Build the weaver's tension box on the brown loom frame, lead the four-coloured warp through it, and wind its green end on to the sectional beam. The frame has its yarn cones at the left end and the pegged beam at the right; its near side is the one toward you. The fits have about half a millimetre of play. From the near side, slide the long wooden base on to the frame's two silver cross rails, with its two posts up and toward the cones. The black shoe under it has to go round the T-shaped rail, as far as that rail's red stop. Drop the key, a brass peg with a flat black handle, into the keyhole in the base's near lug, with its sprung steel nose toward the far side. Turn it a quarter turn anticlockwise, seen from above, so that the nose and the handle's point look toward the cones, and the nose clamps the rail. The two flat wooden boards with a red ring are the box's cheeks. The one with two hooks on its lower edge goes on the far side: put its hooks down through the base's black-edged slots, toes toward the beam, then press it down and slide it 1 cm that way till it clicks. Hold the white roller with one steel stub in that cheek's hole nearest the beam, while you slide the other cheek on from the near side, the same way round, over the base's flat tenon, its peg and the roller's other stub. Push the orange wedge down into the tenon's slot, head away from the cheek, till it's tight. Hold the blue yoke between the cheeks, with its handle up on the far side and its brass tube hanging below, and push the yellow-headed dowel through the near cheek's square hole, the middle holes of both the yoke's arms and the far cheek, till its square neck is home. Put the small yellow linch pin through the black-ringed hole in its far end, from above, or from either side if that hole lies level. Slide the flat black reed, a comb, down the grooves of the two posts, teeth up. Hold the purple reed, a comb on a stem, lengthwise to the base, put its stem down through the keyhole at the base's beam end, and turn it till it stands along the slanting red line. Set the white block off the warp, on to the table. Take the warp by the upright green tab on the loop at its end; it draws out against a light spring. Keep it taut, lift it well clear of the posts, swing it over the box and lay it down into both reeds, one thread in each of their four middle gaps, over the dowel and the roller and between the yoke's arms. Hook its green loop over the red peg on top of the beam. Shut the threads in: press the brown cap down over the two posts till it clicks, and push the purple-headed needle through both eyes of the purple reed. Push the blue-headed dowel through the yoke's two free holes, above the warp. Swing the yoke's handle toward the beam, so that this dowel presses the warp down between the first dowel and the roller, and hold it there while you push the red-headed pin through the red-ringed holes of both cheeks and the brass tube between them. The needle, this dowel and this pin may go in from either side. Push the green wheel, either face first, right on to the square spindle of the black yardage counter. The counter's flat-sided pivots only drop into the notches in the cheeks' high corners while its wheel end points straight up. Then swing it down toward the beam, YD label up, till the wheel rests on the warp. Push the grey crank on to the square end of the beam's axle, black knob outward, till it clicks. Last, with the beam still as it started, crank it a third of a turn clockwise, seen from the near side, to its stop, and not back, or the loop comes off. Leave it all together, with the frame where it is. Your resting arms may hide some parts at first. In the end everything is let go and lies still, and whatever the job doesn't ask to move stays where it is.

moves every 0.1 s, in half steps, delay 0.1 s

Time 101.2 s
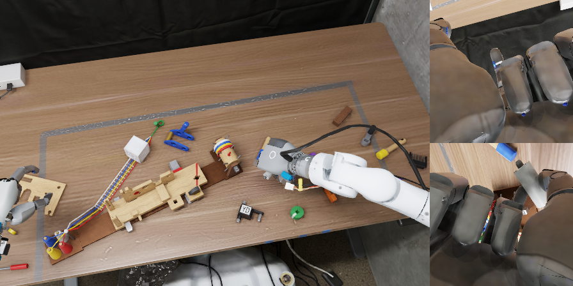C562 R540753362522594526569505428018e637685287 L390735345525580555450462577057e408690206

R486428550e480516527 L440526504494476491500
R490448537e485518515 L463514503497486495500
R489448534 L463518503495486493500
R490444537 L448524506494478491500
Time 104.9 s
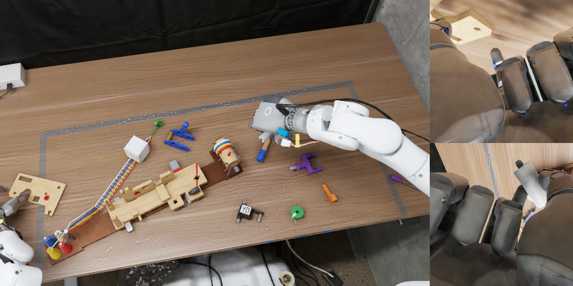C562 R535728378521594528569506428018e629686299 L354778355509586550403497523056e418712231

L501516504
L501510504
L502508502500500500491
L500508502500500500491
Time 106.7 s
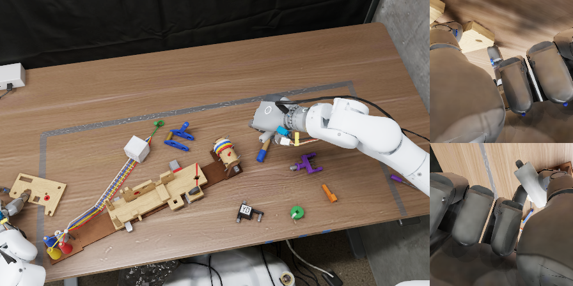C562 R534724376522595520564501424018e626685303 L355778356510587549403498522035e417711231

R451404490478524506490 L498406502499524526490
R442406486478526508490e444464572 L505414497498528530490
R439410488478526508490e445448570 L507420493496528530490
R444422486477526503490 L516422493496528530490
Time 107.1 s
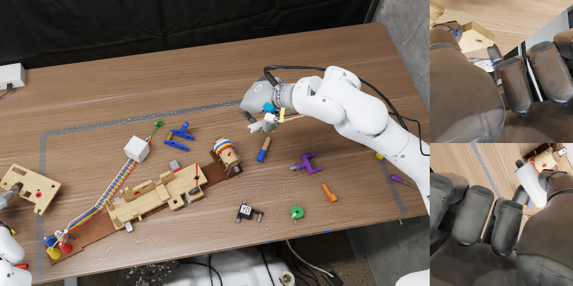C562 R525708373520598499548489413018e616680315 L356761356501588547410481539035e412704224

R442430486477526503490 L518422493498528530490
R446440487477526502490 L522428492498528530490
R447446487477526502490 L524430491496528530490e470436467
R446456487477528502490 L530432492496528530490e473434470
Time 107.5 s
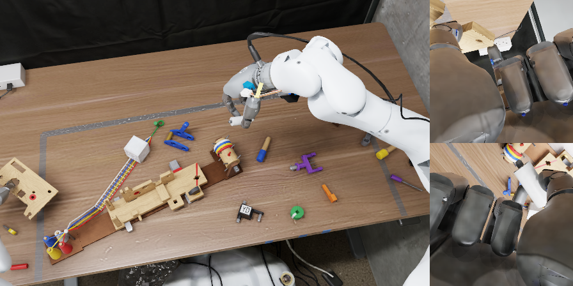C562 R513696369514596476532473409018e607664325 L360746355492589545425465556035e407694217

R447464487477528502490 L534434493496528532490
R447476487477528502490 L538440491496528530490
R447484487477528503490 L540440492496528530490
R446496485475528503490 L543440490498528530490
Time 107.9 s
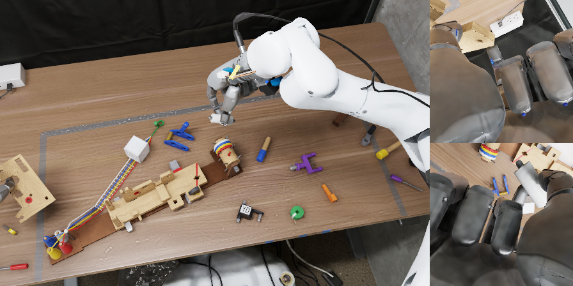C562 R502691365504590457515457411018e597652331 L367735353482587545447453570035e403684212

R448506483475528503490 L547442491498528530490
R450516484475528503490 L549448490496528528490
R450524484475528503490e454486507 L551448490496528528490e503486476
R452536484473528505490e456494505 L551450490498528530490e505490476
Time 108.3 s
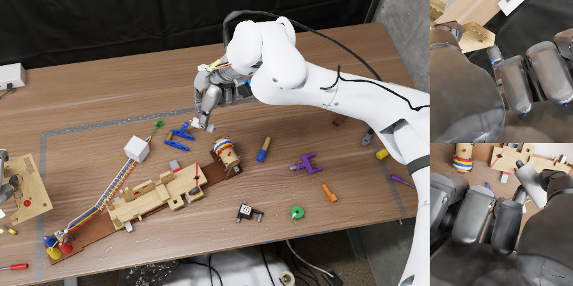C562 R491693361491580440499440420018e586650334 L377725351473584547473446580035e403678207

R457542491475528503490 L553450490498526528490
R459554490475528503490 L555454491498526528490
R458564483473528503490 L557456491498528528490
R476544489483516503490e485494501 L536472495499518516490
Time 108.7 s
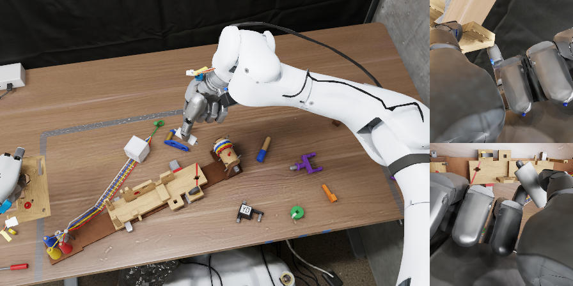C562 R482702357477566429488425435018e579651334 L388717349465578552501445584035e403676203

R487544503490518500490 L534474495499514514490
R481554504485522501490 L544474493498520520490
R486554507488520500490 L544474495498518518490
R487560502485518501490 L538476495501516516490
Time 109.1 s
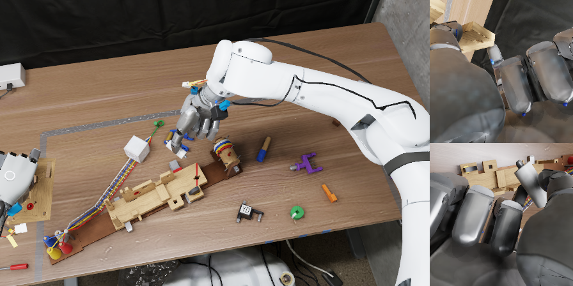C562 R478711357466559427481419444018e576652334 L395713348463575555516447583035e403673202

R486570497484518501490 L542478494498518518490
R487576495482518500490 L544480493498520518490
R489576496481518502490 L544478495500518520490e500500498
R489578496481518502490 L546480495498518520490e500500500
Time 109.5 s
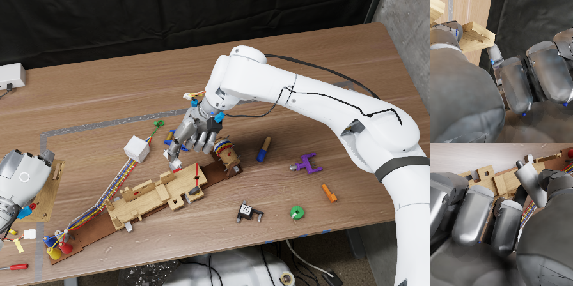C562 R475724356456550425477413456018e574659334 L402711346460571558533452581035e403672201

R489582492481518502490e495544493 L546478495498518518490
R494554491487512502490e500516498 L529480500502512513490
R504558503492512498490 L531484498502514513490
R501570506490514500490 L540488496499516516490
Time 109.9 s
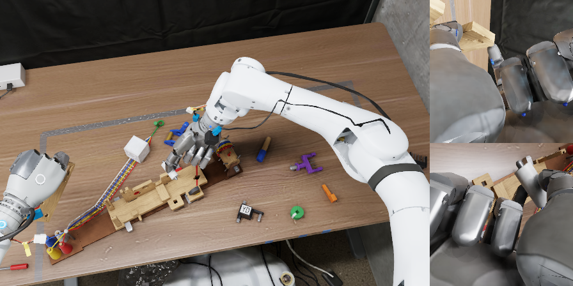C562 R473735356448542426474409467018e573667333 L409709345458567561546457578035e403672201

R497584495485514501490 L548486495498518518490
R500558492488510500490e497516495 L533488499500514512490
R501556494490510500490e498510498 L533490497500514512490
R505570507492512500490 L540490494498516518490
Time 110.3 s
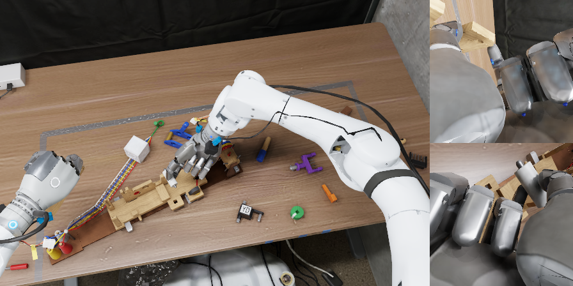C562 R471746355441534427474406477018e572673331 L415707344458564565557463573035e402670202

R507586504488514500490 L550490494498520520490
R506560491490508498490 L533490499500514512490
R506558493 L542492496499516516490e496500511
R500566498e483514492 L557494491499524524490e494498517
